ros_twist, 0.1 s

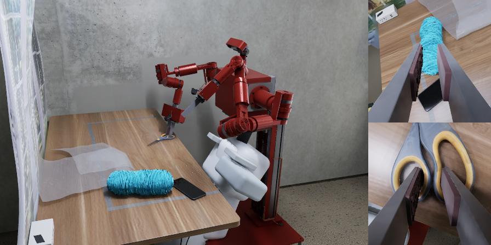R 372 -153 17, 28 11 -95, 34 -94 0, 20. L 464 371 324, 74 -4 -68, -31 -91 -28, 14. Camera 944 1676 793, -32 -88 -34, -94 34 0

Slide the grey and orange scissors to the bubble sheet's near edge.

right_twist: {linear: {x: 0.031, y: 0.096, z: 0.079}, angular: {x: -0.05, y: 0.03, z: 0.47}}
right_gripper: {position: 0.000}
left_twist: {linear: {x: 0.156, y: -0.141, z: -0.134}, angular: {x: -0.21, y: 0.08, z: 0.00}}
left_gripper: {position: 0.000}
